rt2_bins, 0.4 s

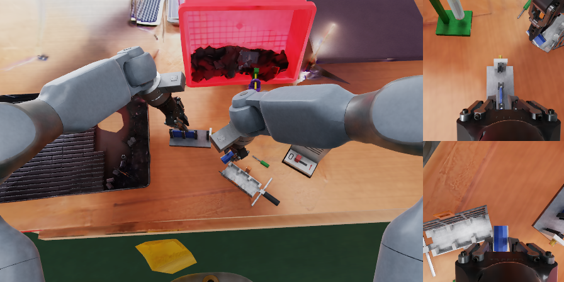R 499 -82 55, 6 9 -99, 84 54 10, 26. L 594 49 85, -4 -34 -94, -99 11 0, 21. Camera 155 0 901, 43 -3 -90, -5 -100 1

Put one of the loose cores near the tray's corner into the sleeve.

0 115 126 128 121 135 155 255 127 127 128 128 128 128 201
